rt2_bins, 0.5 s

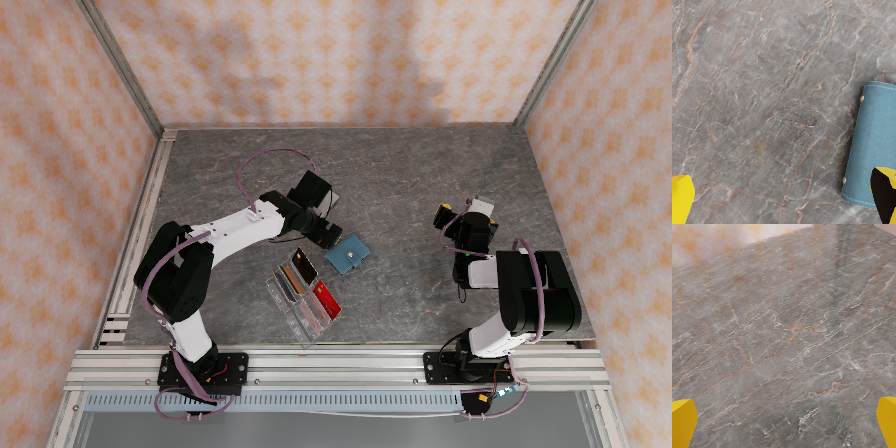R 372 -344 72, 89 -23 -40, -30 -94 -13, 93. L 337 47 88, 41 -22 -89, -59 -80 -7, 93. Camera -160 2 943, 50 0 -86, -1 -100 0

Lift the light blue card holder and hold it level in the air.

0 128 128 128 128 128 128 0 97 91 112 145 163 97 0
